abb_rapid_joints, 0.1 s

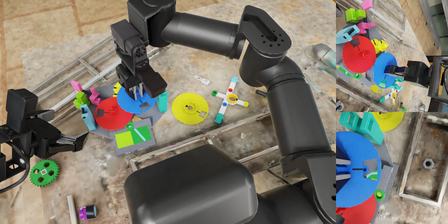R joints -99 -19 92 -70 -5 -53 89, 459 -21 258, 0 3 -100, -25 97 3, 15. L joints 18 90 37 -141 100 45 -1, 376 160 327, 50 -65 -57, -79 -61 0, 107. Camera 12 44 877, 48 -18 -86, -35 -94 0
T_ROB_R: MoveAbsJ [-99.0,-18.7,91.8,-69.9,-5.2,-53.4,88.8], vmax, fine, tool0;
T_ROB_R: g_MoveTo 15.1;
T_ROB_L: MoveAbsJ [18.5,89.7,37.4,-140.7,99.9,44.7,-1.4], vmax, fine, tool0;
T_ROB_L: g_MoveTo 106.6;

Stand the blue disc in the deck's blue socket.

T_ROB_R: MoveAbsJ [-100.4,-17.5,95.1,-69.3,-6.0,-53.7,87.9], vmax, fine, tool0;
T_ROB_R: g_MoveTo 0.0;
